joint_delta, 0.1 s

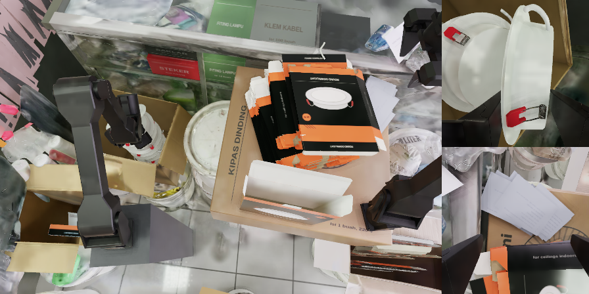R joints -15 103 95 -83 0 81, 315 -394 154, -2 0 -100, -99 11 2, 86. L joints 1 149 51 45 -22 -115, 410 379 -187, 56 38 -74, 62 41 67, 36. Camera -53 57 684, 36 -1 -93, -7 -100 -2

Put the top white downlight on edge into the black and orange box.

L508474503489497512489
